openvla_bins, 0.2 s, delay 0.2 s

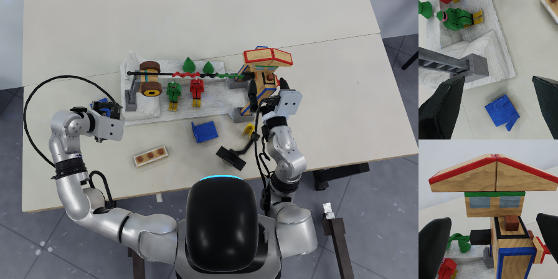R 143 -143 883, -14 -94 32, 95 -3 32, 76. L -238 -51 931, 45 -12 88, -20 95 23, 61. Camera 1013, 0 -31 -95

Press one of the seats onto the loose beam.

129 128 128 128 127 129 241 117 127 137 133 103 158 193
